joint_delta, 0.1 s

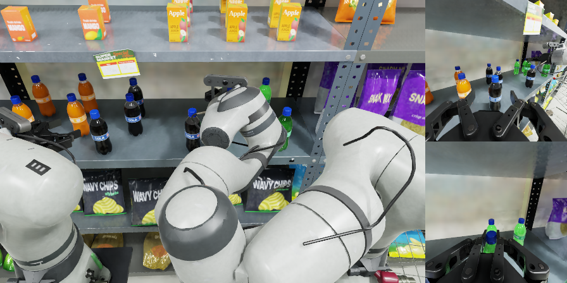R joints -57 -100 103 -150 -21 201 125, 544 -92 180, 97 -20 -17, -20 -98 0, 27. L joints -26 -87 127 -167 37 160 91, 383 382 156, 79 -59 -17, -60 -80 1, 88. Camera -328 13 690, 76 -5 -64, -5 -100 2

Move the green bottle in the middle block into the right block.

R507492515491511505506473 L500500500500500500500501
